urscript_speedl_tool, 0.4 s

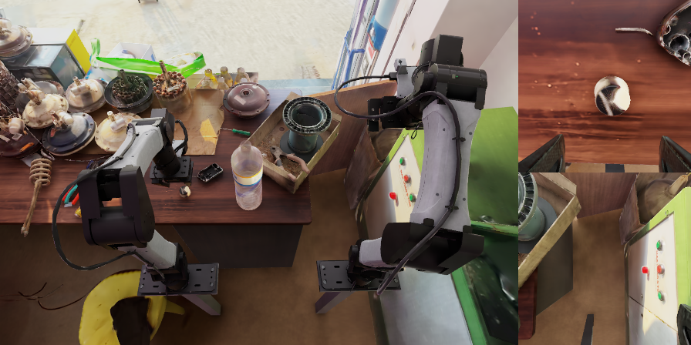R 290 548 460, 1 88 48, 100 -2 0, 98. L -253 776 431, 1 100 1, 100 -1 1, 61. Camera 852, -2 86 51, 100 2 0

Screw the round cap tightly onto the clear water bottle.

speedl(in_tool([0.000, 0.000, 0.000, 0.00, 0.00, 0.00]), a=5) # right
rq_move(0) # right
speedl(in_tool([-0.001, 0.002, 0.011, 0.00, -0.02, 0.00]), a=5) # left
rq_move(98) # left
